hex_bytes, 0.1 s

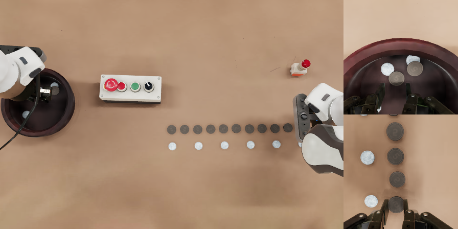R 421 867 124, 0 100 0, -2 0 100, 28. L -376 847 205, -1 100 0, 100 1 -5, 38. Camera 892, 2 98 18, 100 -2 0

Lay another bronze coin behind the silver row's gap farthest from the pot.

801804807800800800FF67FE80080B80080080090E
